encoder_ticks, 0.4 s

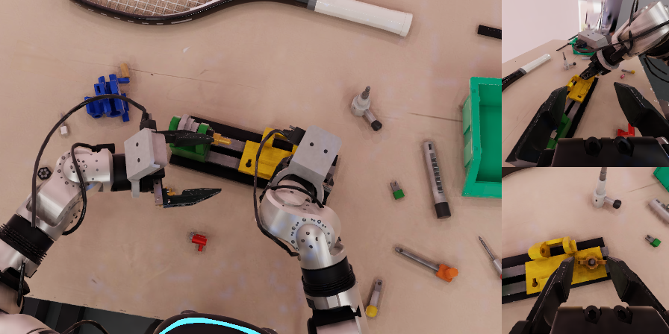R joints -44 -1 14 3 75 50 -88, 347 -50 50, 61 -16 -77, -26 -97 -1, 48. L joints -28 62 -25 -2 -54 5 -49, 296 86 137, 35 -92 -20, -93 -36 2, 68. Camera 81 -19 936, 27 6 -96, 22 -98 0
1546,2040,2210,2083,2904,2617,1048,48,1731,2758,1766,2022,1433,2105,1496,68

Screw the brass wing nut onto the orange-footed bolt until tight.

1544,2043,2225,2080,2899,2617,1044,49,1731,2758,1766,2022,1433,2105,1496,68
